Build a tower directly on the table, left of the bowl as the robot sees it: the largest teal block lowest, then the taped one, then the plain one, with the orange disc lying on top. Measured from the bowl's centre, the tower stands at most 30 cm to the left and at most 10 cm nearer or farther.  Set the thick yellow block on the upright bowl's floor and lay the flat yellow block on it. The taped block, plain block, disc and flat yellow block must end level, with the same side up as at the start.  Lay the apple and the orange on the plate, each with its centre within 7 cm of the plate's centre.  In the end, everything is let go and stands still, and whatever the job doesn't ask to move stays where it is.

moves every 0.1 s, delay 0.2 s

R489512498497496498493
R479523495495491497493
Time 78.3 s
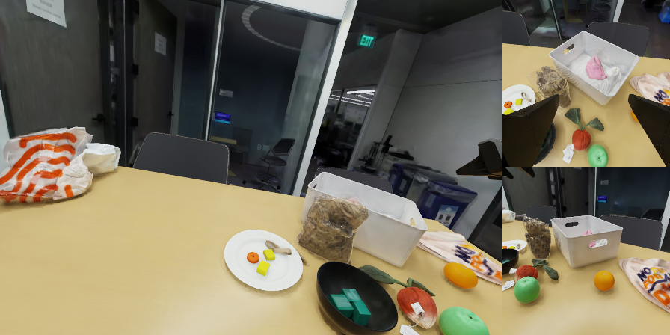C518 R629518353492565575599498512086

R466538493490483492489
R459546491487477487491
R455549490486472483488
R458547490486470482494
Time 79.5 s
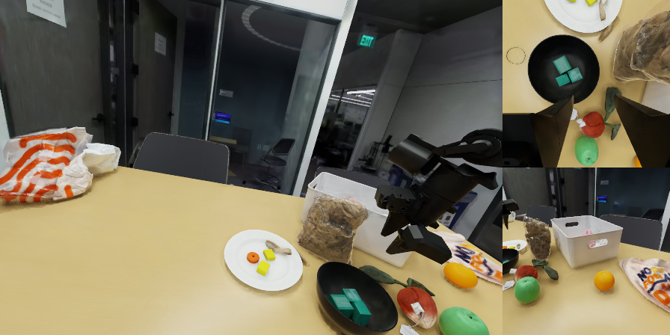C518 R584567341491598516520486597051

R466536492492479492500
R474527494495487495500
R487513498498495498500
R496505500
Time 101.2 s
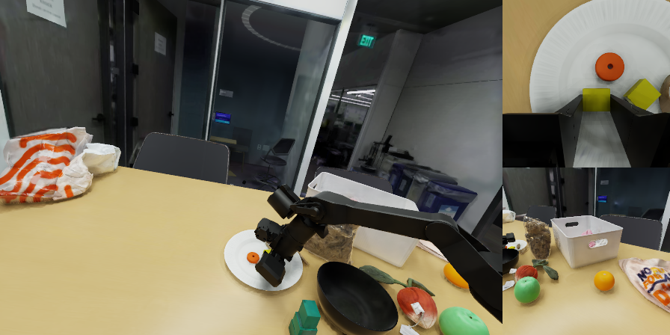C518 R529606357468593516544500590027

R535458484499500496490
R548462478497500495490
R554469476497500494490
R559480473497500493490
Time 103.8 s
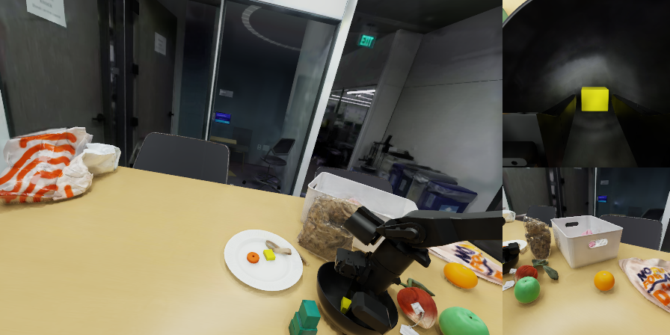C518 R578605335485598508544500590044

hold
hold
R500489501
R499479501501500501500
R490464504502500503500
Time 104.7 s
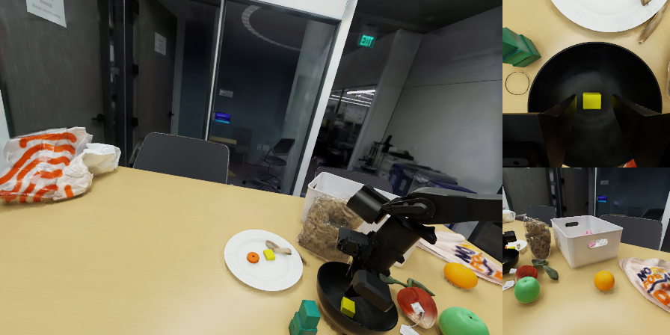C518 R570588339478597512544498590043

R445492529505500510506
R446504531504500510500
R446508532504500511500
R450515530504500509500
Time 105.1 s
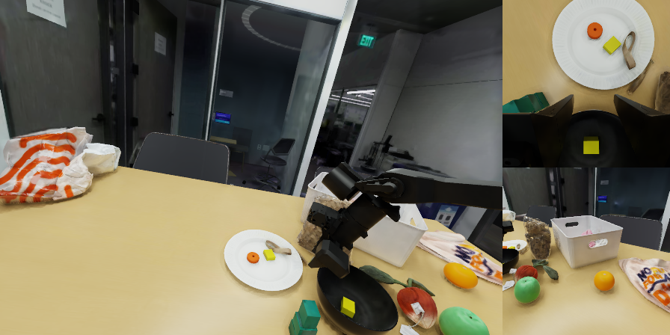C518 R548585350465592518544499590050

R453519529504500508500
R467519521502500505500
R478519514501500503500
R490510507
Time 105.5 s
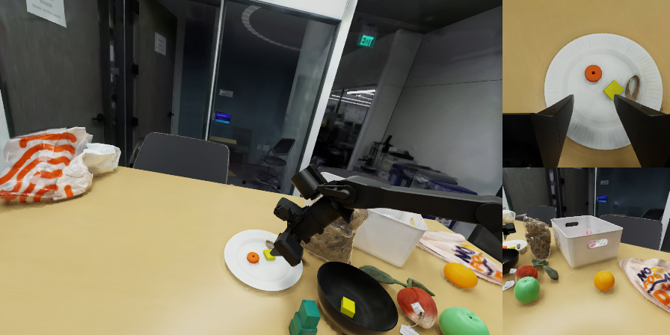C518 R530593361455587522544499590050

R497504502
hold
hold
R501502500
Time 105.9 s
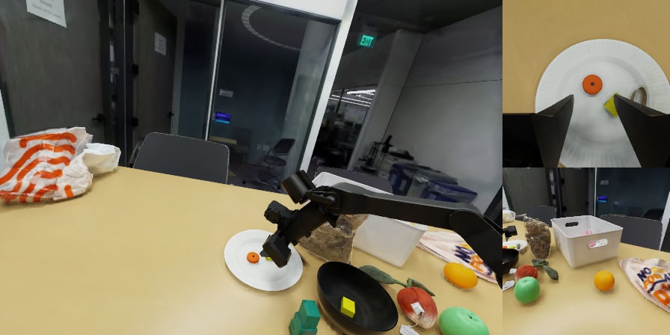C518 R528595363455586523544499590050

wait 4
R493512504
R486523508
R485525509
R487521507
R491514505
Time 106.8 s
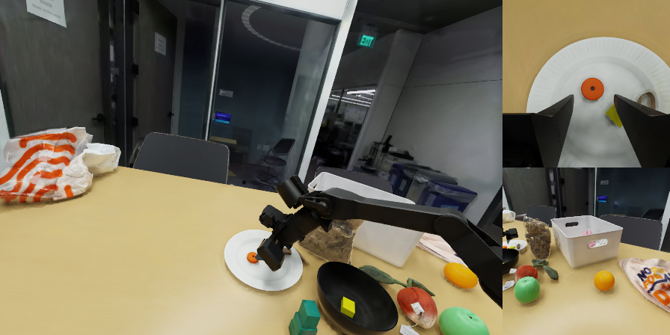C518 R524603365455586522544500590050

R494509504
R497504502501500501460
R498500501501500501460
R500501500500500500466
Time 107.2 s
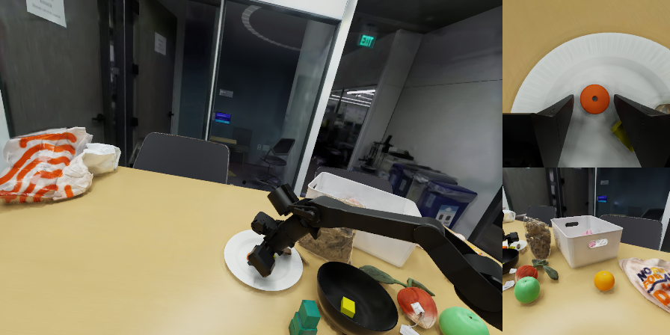C518 R522607366454586523544500590035

R500500501500500500470
R500500500500500500470
R500500500500500500470
hold
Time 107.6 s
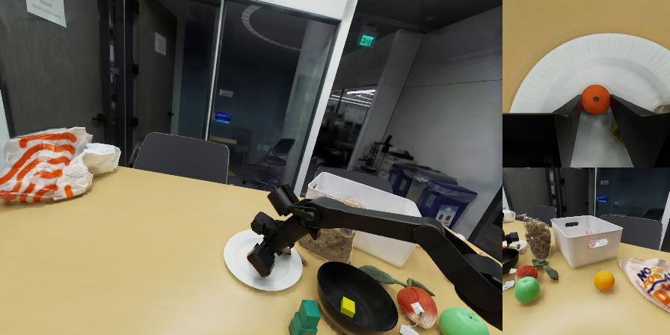C518 R522607366454586523544499590031

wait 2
R506490495
R512480490
R521470475501501499490
R526464462
R528465450
R529466446
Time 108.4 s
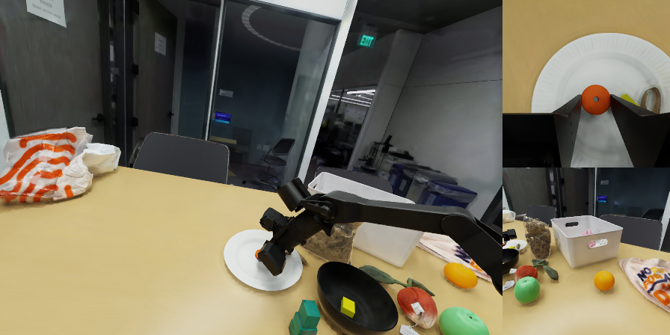C518 R529596357455586524544498590031

R529468444
R529471442
R528475442
R527478443
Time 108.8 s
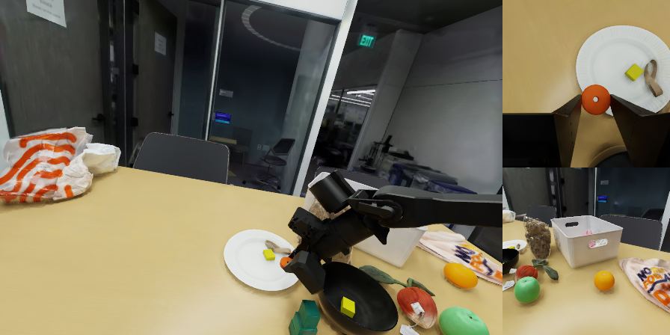C518 R540582335455586524544498590031

R520489457499500501490
R514498469
R507503486
R502500496
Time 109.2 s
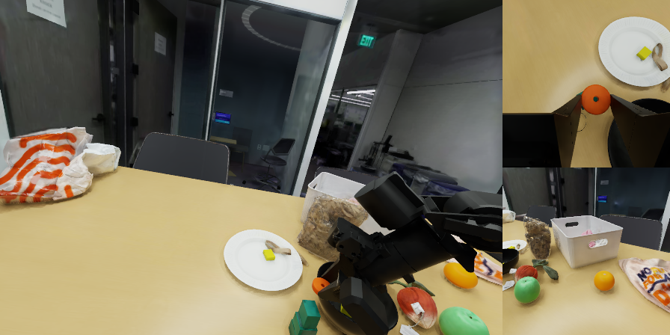C518 R548577317454586523544499590031

hold
hold
hold
hold
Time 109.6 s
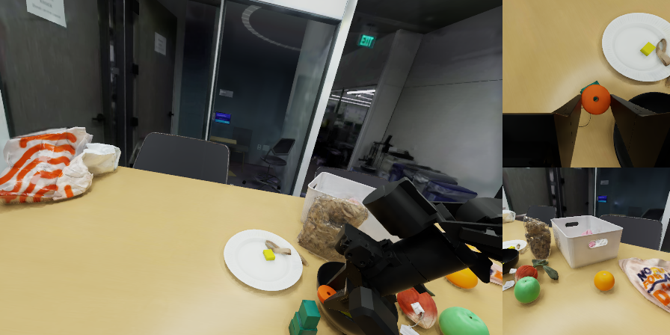C518 R549577316454586523544499590031

R494508504499500500490
R488518508
R490521506
R494518503499499500490
R498514501
R499510501
